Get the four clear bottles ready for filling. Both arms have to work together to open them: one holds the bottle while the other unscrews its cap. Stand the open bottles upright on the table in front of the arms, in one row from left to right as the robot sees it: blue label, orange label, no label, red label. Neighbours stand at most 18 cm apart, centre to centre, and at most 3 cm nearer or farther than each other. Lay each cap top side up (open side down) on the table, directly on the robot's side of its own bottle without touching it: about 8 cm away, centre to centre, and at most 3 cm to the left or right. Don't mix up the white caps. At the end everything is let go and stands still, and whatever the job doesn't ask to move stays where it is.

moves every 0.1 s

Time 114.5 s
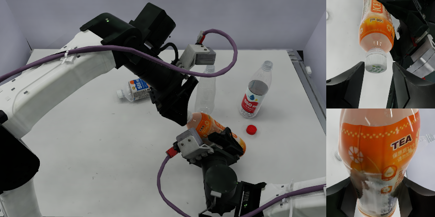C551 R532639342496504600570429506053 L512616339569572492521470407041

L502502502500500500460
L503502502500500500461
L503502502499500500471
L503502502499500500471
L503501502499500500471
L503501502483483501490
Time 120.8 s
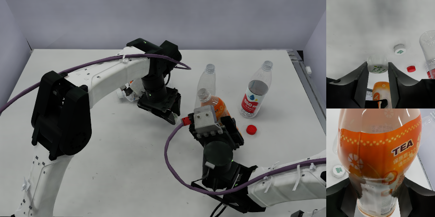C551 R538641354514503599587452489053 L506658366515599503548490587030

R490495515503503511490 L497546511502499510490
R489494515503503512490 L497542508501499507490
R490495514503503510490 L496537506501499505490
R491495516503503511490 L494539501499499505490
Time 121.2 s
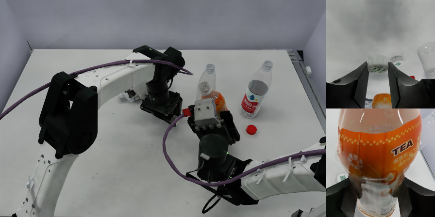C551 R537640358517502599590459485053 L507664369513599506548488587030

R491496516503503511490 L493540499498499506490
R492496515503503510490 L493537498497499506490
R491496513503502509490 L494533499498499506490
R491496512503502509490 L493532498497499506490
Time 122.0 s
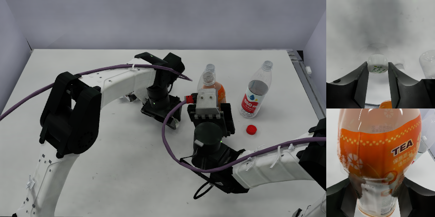C551 R536639364523501597594472478053 L507669370513599507548487587030

R492497509502501506490 L492528495496499506490
R493498506501500504490 L491528494496499506490
R494498504501500503490 L491528494496499506490
R494497504 L491528494496499506490
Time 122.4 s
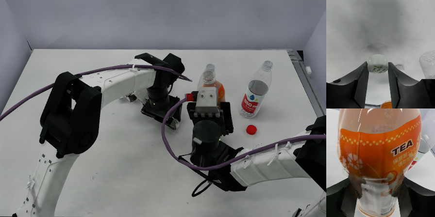C551 R535639365523501597594474478053 L507669370513599507548487587030

R494497504 L492526495496499506490
R494497504 L492525495496499506490
R494497504 L492525495496499506490
R494497504 L492525495496499506490
R495498503 L492525495496499506490
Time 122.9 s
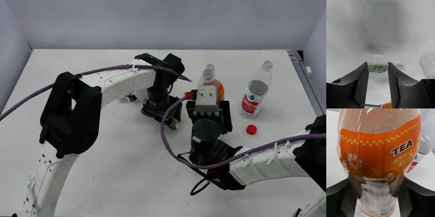C551 R534638366523501597594476477053 L507670370513599507548487587030

R497500502 L492525495496499506490
L492523495496499506490
L494516496497499504490
L496507497
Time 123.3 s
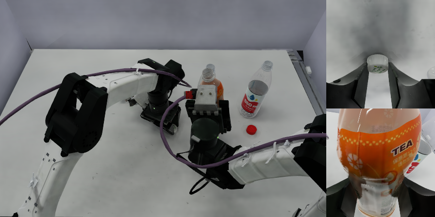C551 R534638366523500597595477477053 L506675369509600504548492587030

L498502499
L498502499
L498502498
L498502498
L498502498
L498502498
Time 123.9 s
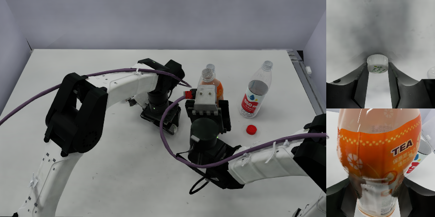C551 R534638366523501597595476477053 L506675369509600504548492587030

L498502498
L497502498
L498502498
L498502498
R501498498501500502490 L498501498500499501528
R503496497502500503490 L498500498500499501528
R503493498503500506490 L498493498500499501526
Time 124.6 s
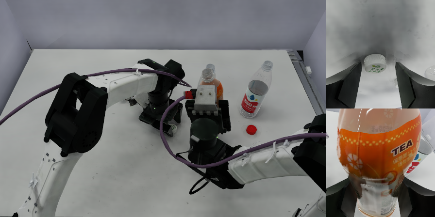C551 R534638366523501597595477477053 L506675370509599506547490587055

R502490499504500508490 L497486496
R496488503505498510490 L496472495
R490487506506497511490 L496457495
R491487506505497510490 L499457498
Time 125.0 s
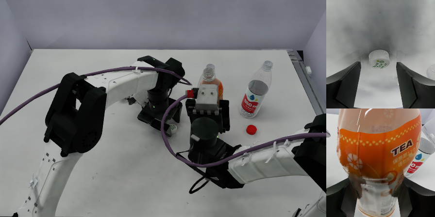C551 R533637367522500597596482478053 L505672369507600504548493588056

R481488510505497510490 L490459508502503498535
R474493514505496509490 L477466513501506498535
R470497516504496508490 L471465517501507498526
R464500518503496507490 L466462525503509495500
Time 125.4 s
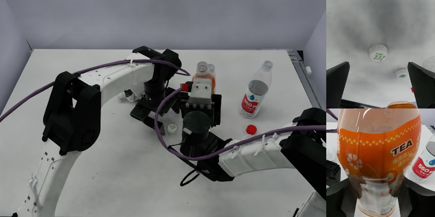C551 R526636372520499598597490480053 L501666372506600504551494586091

R462499520504497507490 L464463526504511494500
R458496523504498508490 L463468522503513494500
R469498515503498505490 L476469515503512494500
R472501517503499505490 L478468516505514493500
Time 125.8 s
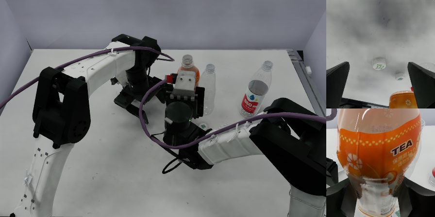C551 R516637379520497598598495480053 L489663379508600504557492582091

R474504520502500504490 L476471517506516492500
R470506527502500504490 L472473518506517492500
R478513531502501503490 L469472521507518491500
R486519533501501502490 L471472521508519491500
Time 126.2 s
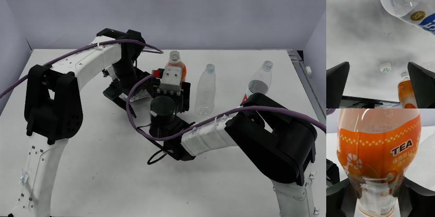C551 R507640387520496598598499479053 L480661384512599505567488574091

R494521535501502502490 L477473518509520491500
R498524525 L480475515509523492500
R498523513 L481477514510525492500
R497515502502498503490 L487478513509521492500
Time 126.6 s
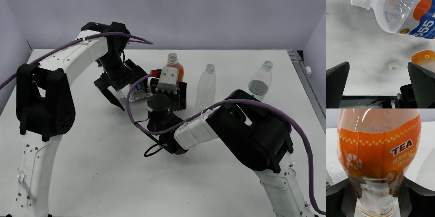C551 R507648395523498597597498476053 L474659387517598507577483562091

R496509500503498503490 L486481512509521492500
R497504499503499504490 L488483512509521493500
R498504499503499503490 L490484511508519493500
R498505499502499502490 L491484511508518493500
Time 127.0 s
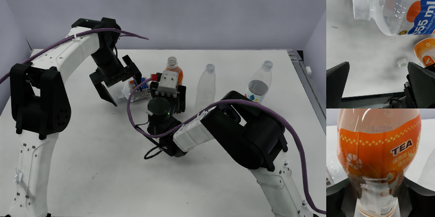C551 R506652395523497597597499477053 L468656390522597509586477545091

R498504498 L492486510507516493500
R498502498 L493488508507515493500
R498501498 L494488508507514494500
R499501498 L494487508507514494500
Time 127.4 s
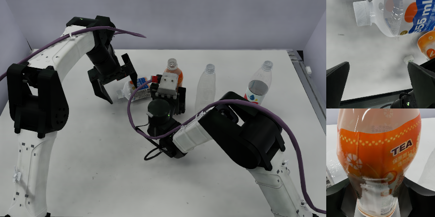C551 R506653395523497597597499477053 L466656391525596510591473533091

R499501498 L494487509508515493500
R499501498 L495487510507513493500
R499501498 L497488509506509494500
R499500498 L500488508505506494500
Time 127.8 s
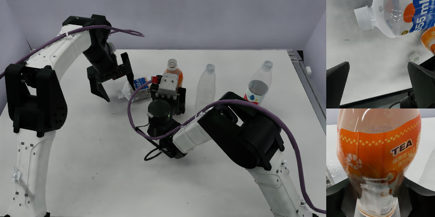C551 R506654395523497597597500477053 L464656392527596510593471523091

R499500498 L502488505504504495500
R499500498 L503488505503503495500
R499500498 L502488506503502495500
R499500498 L503488506503502495500
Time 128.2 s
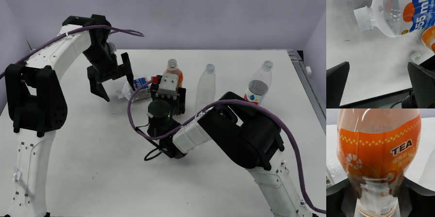C551 R506654395523497597597500477053 L464656392528596510593471521091

R499500498 L503488505503502495500
R499500498 L503488505503502495500
R499500498 L502488505503501495500
R499501498 L502488505503501495500
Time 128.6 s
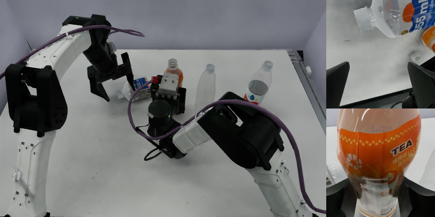C551 R506653395523496597597501477053 L464656392528596510593471521091

R500502498 L503488505503501495500
R501503498 L503488505503501495500
R501503498 L503488505503501495500
R501504498 L502488505503501495500
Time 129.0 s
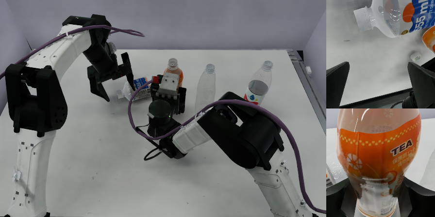C551 R506652395523495597597503478053 L464656392528596510593471521091

R501504498 L503488505503501495500
R501504498 L502488505503501495500
R501504498 L501489505503501496500
R501504498 L501489505503501496500
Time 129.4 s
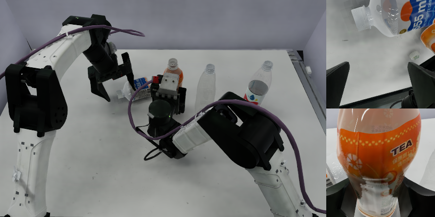C551 R506653395523495597597503478053 L464656392529595510593470521091

R502504499 L501489506503501496500
R502504499 L500489506503501496500
R501503499 L500489505503501496500
R500502499 L500491504503501497500
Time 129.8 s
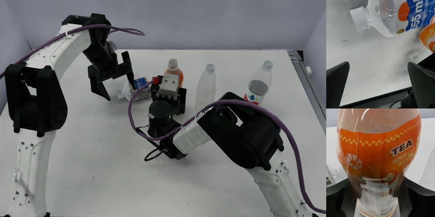C551 R506653395522496597597502478053 L464655392529595511593469520091

L500492504502501497500
L500492504502500497500
R501504500 L500492504502500497500
R501507500 L500492504502500497500
R501506500500500500539 L500492504502500497500
R500504500500500500539 L500492504502500497500
R500501500500500500536 L500492504502500497500
